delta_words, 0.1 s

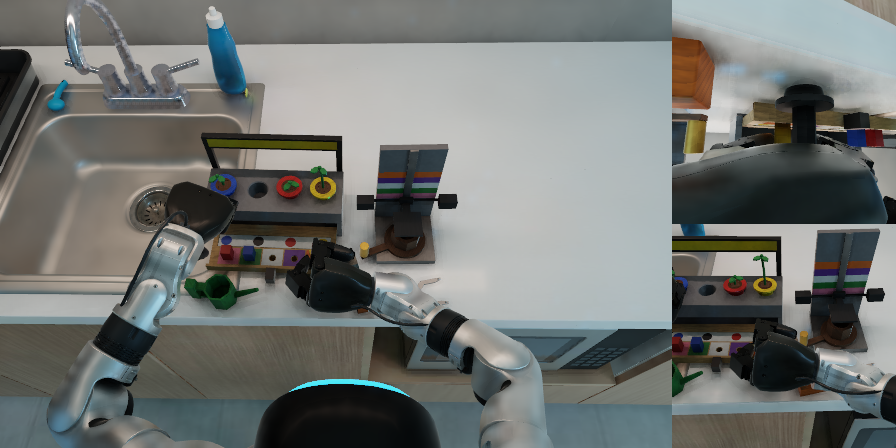R -49 685 352, -32 53 79, -93 1 -38, 19, tips -42 72 120, -37 97 115, -61 44 48. L -204 640 357, 1 100 -1, 52 1 86, 30, tips 39 69 123, 41 106 117, 60 45 47. Camera 722, -2 86 51, 100 2 0

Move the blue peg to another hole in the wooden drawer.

R right 1 up 1 away 1 tipaway 1 open 9t500499500i500500500 L right 31 down 15 away 3 tipaway 1 cw 4 close 2t500500500i500501500
